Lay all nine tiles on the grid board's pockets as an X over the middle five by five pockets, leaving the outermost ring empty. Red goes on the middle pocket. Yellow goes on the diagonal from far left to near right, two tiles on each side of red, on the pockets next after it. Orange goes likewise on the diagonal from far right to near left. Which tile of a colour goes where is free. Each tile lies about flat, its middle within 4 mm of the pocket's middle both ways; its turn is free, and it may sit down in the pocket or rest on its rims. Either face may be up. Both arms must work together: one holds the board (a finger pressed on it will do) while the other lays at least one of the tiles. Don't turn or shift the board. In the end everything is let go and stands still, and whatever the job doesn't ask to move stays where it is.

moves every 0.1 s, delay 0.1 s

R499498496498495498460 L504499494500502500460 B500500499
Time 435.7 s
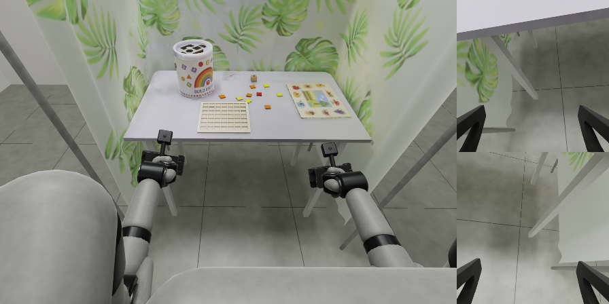C546 R584663378515570570598479500089e571605264 L440653386488563577598520498088e451605267

R497495494497491497460 L508498487499503500460
R496494489496486495466 L512499479498505499460
R495495485494483494486 L514502474497506498460
R496496483493482493500 L513502472497506498461
R499494484494482492500 L514502472497506499476
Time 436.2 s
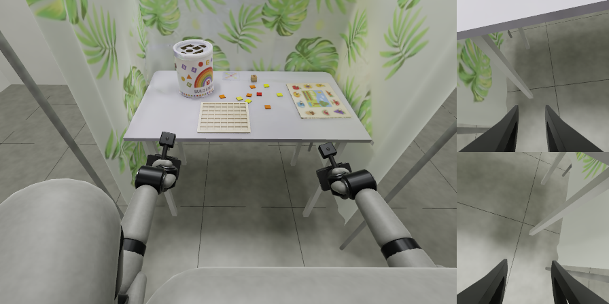C546 R582660374505573568594473521041e580602260 L445651380495563577598519491015e448606259

R498494484494482493500 L514501472497507499495
R497494484493482493500 L515501472497507498500
R498494484493482493500 L513500473497506499500
R498491486494482493500 L514500473497506499500
R498490488495482492500 L514500473497506499500
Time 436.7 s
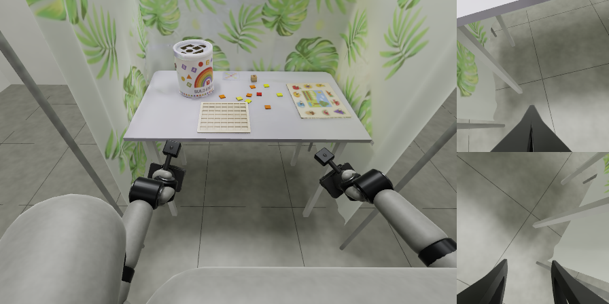C546 R580658366495580560581468549041e594595257 L452649369504565576597516480000e443607249

R495490488495481493500 L515501472497506498500
R495490487495481494500 L514500472498506498500
R497490487495482493500 L514500472498507499500
R496491487495482493500 L512500473497506499500
R494491486495481494500 L513499474497506499500
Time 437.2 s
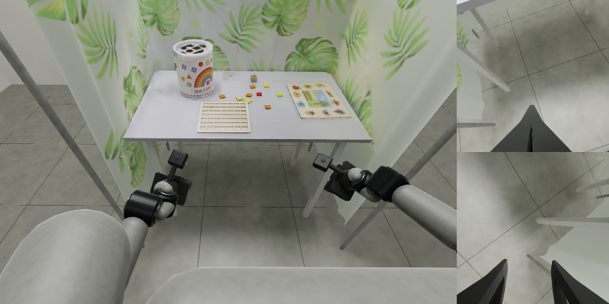C546 R579655359488586549558466574041e605582257 L460647357515567573594513469000e439606239

R496490487495482494500 L513498474498506499500
R497490487495482493500 L513499473497506499500
R495490487495481493500 L513500473497506499500
R495490486494481494500 L514499473498506499500
R496491486494482494500 L514498473498506499500e486489484
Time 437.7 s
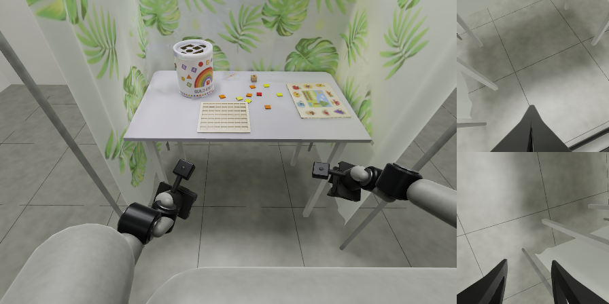C546 R577651352485592536528469591041e611571258 L467645345525568569590510458000e436604231

R496491486495482493500 L515498473497507498500e468477494
R495491486495482493500 L512496476498506500500
R495491485494482494500 L510497476499507501500
R496491486494482494500 L510496476499508501500
R496491486494482493500 L510497476499507501500
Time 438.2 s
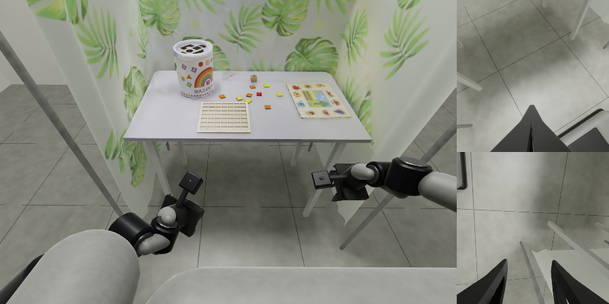C546 R575647345487597520492479597041e614561259 L476644331536569562585503447000e416586233

R495491485494482493500 L510496477499507502500
R495491485495481494500 L510494479499507501500
R496492487495483495500 L508492483500506501500
R498494488495486495500 L507493487501505501500
R497494490496489496500 L507494490501504500500
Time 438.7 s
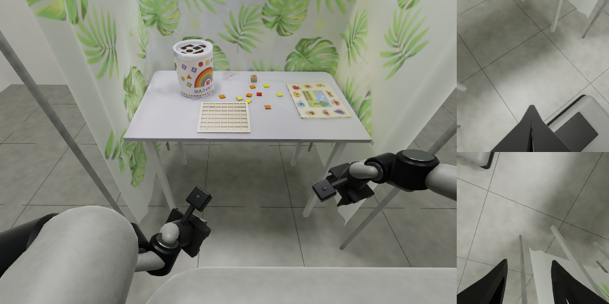C546 R573643338493599508462490592041e615556260 L482643318543571555578500438000e405565246

R497496494498493498500 L504495496
R498497495498494498500 L504496496501502500500
R498498494498493497500 L504497495
R498498493498493498500 L505497494501502500500
R497497494498494498500 L504497496501502500500
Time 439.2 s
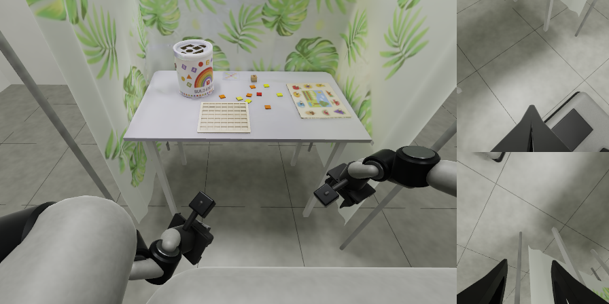C546 R573642335497600504451495587041e615554261 L484641314546571553576499435000e404561249

R498497494497495498500 L504497495
R497497494498494498500 L505497495500502500500
R497498495498495499500 L504497496
R497499496498497499500 L502497499e500494505
R498499498 L501499499e500495504
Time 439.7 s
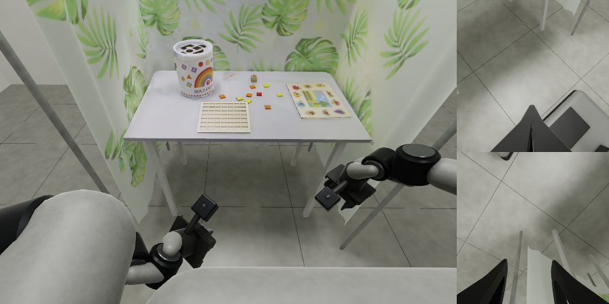C546 R572641333500600501445499583041e615553261 L486640311548571551574498433000e404559249

R499500499 L497499505
L498499505
R498500498 L500500502
R498500499 L500500502
hold
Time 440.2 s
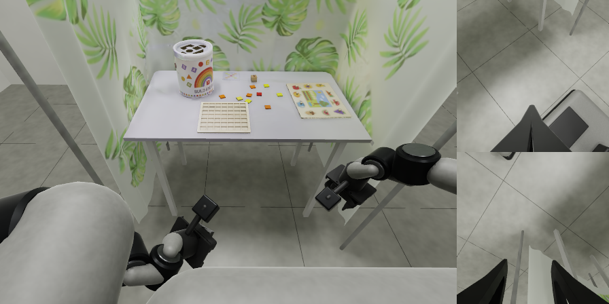C546 R573641333501600500444500583041e615553261 L486640311548571551574499433000e404558251

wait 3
B505498503
B509495506
B513493508
B516491508
B517491510
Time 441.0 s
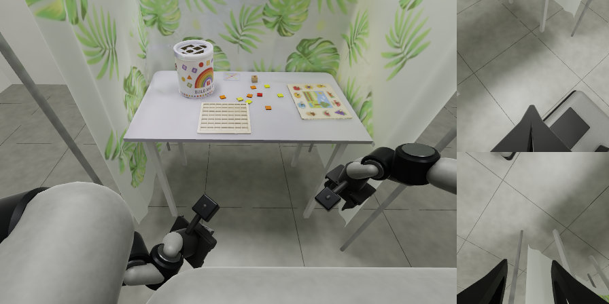C546 R572641333500600500444500583041e615553262 L486640312548571552574499433000e405558251

B517490510
B517490510
B517490510
B517490510
B517491510
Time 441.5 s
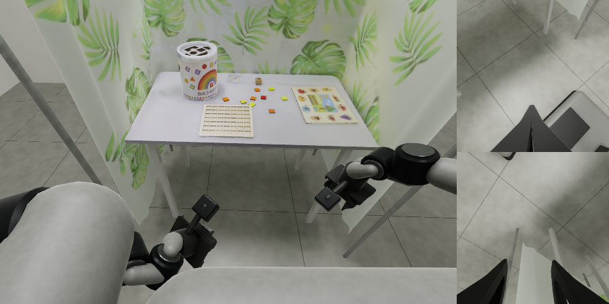C547 R580639333500600500443500582041e624552261 L495638311547571552574499433000e413557249

B517491510
B517491510
B517490510
B517490510
B517490510
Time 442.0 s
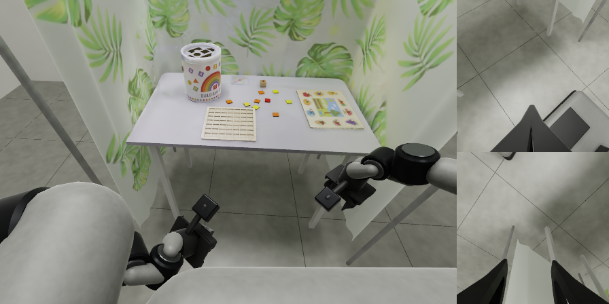C547 R572640333500600500444500583041e614552261 L486639312548571551573499432000e404557252

B517490510
B517490510
B517490511
B517490510
B517490510
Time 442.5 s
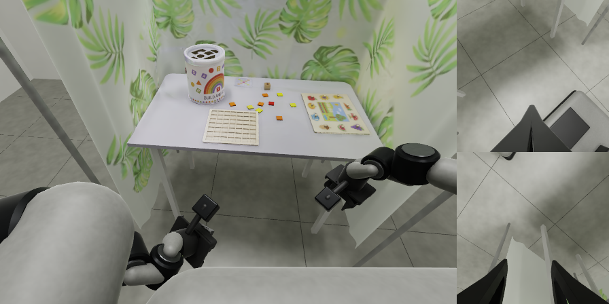C546 R574640335500600500444500583041e616553263 L488639314548571551574499432000e406557253

B517491510
B517491510
B517491510
B517490510
B517490510
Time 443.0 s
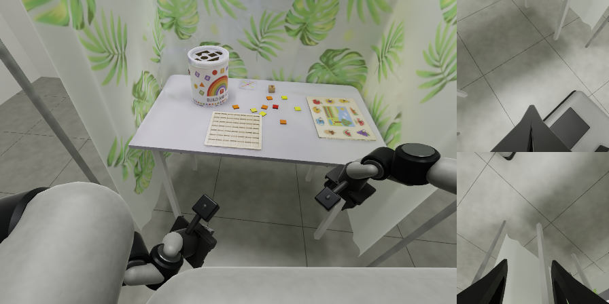C546 R578641331500600500443500582041e621554260 L492640309548571552574499433000e411558248

B517490510
B517490510
B517490510
B517490510
B517490510
